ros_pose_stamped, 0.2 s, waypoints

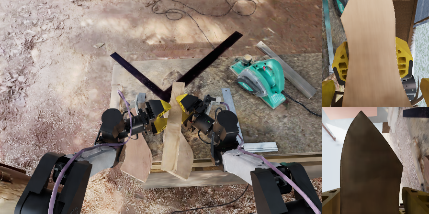R 394 -72 194, 72 69 -6, -8 0 -100, 61. L 354 -29 202, 31 -95 0, 2 1 100, 94. Camera 45 5 814, 48 -2 -88, -4 -100 0
right_pose: {position: {x: 0.3938, y: -0.0722, z: 0.1937}, orientation: {x: -0.663, y: 0.302, z: -0.250, w: 0.638}}
right_gripper: {position: 0.0614}
left_pose: {position: {x: 0.3542, y: -0.0287, z: 0.2020}, orientation: {x: 0.697, y: 0.119, z: 0.106, w: 0.699}}
left_gripper: {position: 0.0935}

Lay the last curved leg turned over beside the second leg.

right_pose: {position: {x: 0.3937, y: -0.0721, z: 0.1937}, orientation: {x: -0.662, y: 0.302, z: -0.250, w: 0.638}}
right_gripper: {position: 0.0214}
left_pose: {position: {x: 0.3573, y: -0.0396, z: 0.2018}, orientation: {x: 0.695, y: 0.127, z: 0.115, w: 0.698}}
left_gripper: {position: 0.0939}
